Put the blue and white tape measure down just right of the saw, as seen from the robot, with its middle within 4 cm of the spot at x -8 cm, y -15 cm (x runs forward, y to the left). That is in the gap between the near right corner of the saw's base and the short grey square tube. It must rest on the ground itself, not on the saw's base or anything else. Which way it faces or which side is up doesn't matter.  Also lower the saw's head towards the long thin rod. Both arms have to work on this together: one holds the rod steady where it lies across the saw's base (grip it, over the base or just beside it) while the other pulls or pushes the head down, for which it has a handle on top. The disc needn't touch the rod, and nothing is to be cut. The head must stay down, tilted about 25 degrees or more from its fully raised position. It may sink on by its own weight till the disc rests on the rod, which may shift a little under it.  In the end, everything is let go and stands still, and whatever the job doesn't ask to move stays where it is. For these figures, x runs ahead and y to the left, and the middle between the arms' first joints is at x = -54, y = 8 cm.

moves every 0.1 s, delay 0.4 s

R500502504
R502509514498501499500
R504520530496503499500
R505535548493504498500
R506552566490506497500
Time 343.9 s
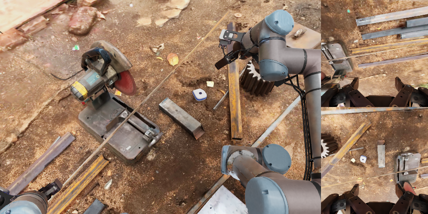C556 R565690433469588536423499436088 L417684300466586539426500433088

R506571581487507496500
R505592591485509495500
R503577572488507495500
R501592574488508494500
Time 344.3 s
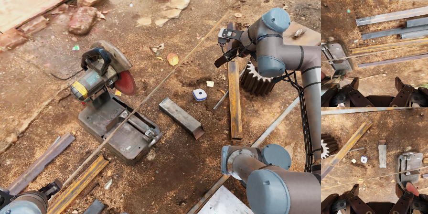C556 R566694439471589534422498437088 L417684300466586539426500433088

R498608573487508493500
R498589557490507494500
R496609557489508493500
R494625553488508492500
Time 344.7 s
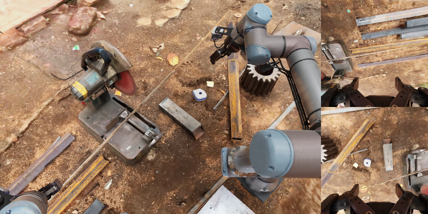C556 R567712459476594525418495443088 L417684300466586539426500433088

R495603540490506494500
R494619536489507493500
R493627529490507492500
R494602521492506493500
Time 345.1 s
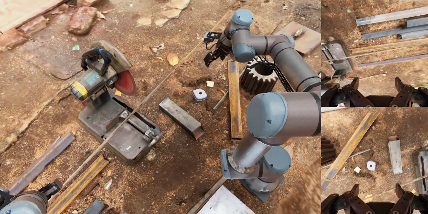C556 R567736474483597518414494449088 L417684300466586539426500433088

R494610515492506492500
R495610508492506492500
R495609503493505492500
R496599499493505493500
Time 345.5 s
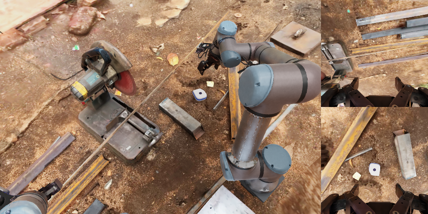C556 R566764483489599510411495454088 L417684300466586539426500433088

R497578497495504494500
R498552497497502496500
R499531498498501498500
R499516499
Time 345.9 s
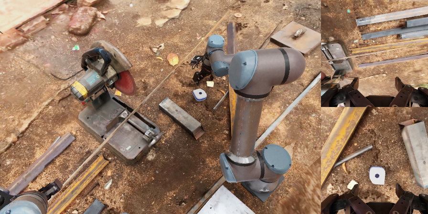C556 R564790486496600503409498459088 L417684300466586539426500433088

R499508500
R499503500
hold
hold
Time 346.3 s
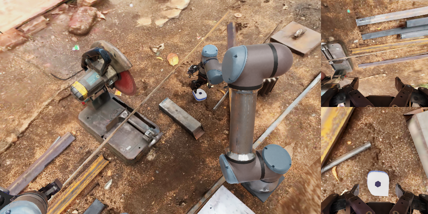C556 R564805485500600500408500461088 L417684300466586539426500433088

hold
hold
R500504500500502500500
R499508500500503500500
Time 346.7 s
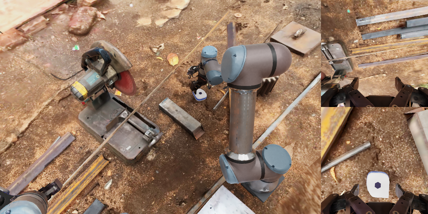C556 R564806485500600500408500461088 L417684300466586539426500433088

R499511500500504500500
R499511500500504500500
R499511500500503500500
R499511499
R499511499500502500500
R499511499
R499510499
